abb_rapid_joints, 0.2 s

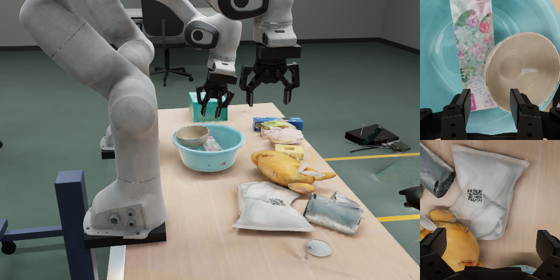R joints 0 -41 -1 -152 1 112 46, 335 -248 336, 2 2 -100, -100 2 -2, 85. L joints -12 -30 -14 -166 -14 126 31, 248 120 181, -19 1 -98, -98 1 19, 38. Camera 36 -1167 658, 15 90 -41, 99 -16 1
T_ROB_R: MoveAbsJ [0.5,-41.2,-0.9,-152.3,0.6,112.3,45.9], vmax, fine, tool0;
T_ROB_R: g_MoveTo 85.0;
T_ROB_L: MoveAbsJ [-12.4,-30.2,-13.8,-166.3,-13.6,125.6,30.7], vmax, fine, tool0;
T_ROB_L: g_MoveTo 38.3;

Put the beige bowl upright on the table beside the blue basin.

T_ROB_L: MoveAbsJ [-12.7,-29.4,-14.3,-166.7,-14.5,126.9,29.9], vmax, fine, tool0;
T_ROB_L: g_MoveTo 38.4;
